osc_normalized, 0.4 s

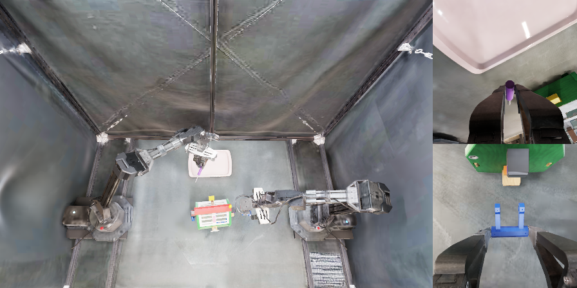R 23 -172 84, -4 40 -92, 99 11 0, 45. L 230 51 92, -35 -3 -93, -38 -91 17, 10. Camera -208 8 1243, 44 -2 -90, 0 -100 3

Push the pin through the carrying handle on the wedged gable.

[0.016, 0.059, -0.003, 0.005, -0.004, -0.003, 1.00, -0.038, -0.279, 0.075, -0.108, 0.102, 0.280, 1.00]
